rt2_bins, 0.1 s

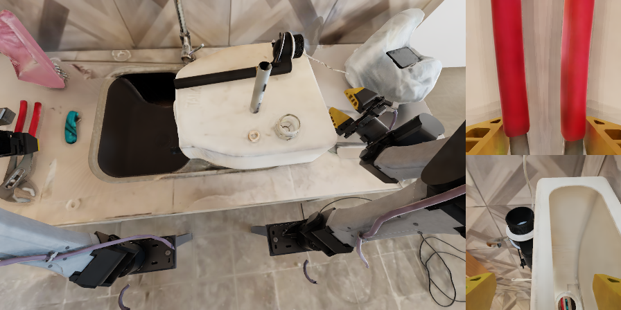R 339 -362 137, 88 48 -4, -4 0 -100, 70. L 323 558 22, 27 2 -96, 9 -100 0, 51. Camera 53 -1 555, 34 -9 -93, -11 -99 6

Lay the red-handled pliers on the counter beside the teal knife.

0 128 128 128 128 128 128 64 128 128 128 128 128 128 228
